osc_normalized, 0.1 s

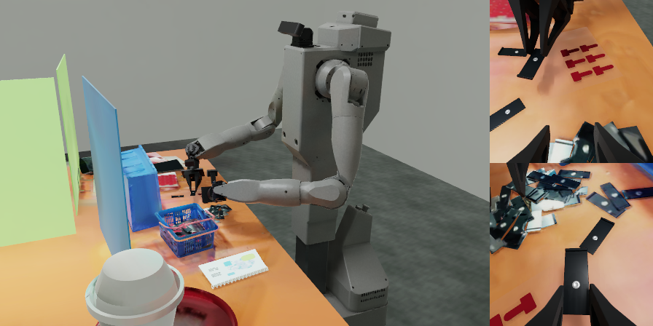R 532 -186 52, 20 79 -58, 94 -32 -11, 21. L 489 -52 68, -3 -88 -48, -100 6 -4, 37. Camera 954 1706 883, -32 -88 -34, -94 34 0

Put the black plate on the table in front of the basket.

[-0.030, -0.024, 0.002, 0.001, 0.002, -0.003, 0.58, 0.005, -0.069, 0.012, -0.017, -0.008, -0.082, 0.16]
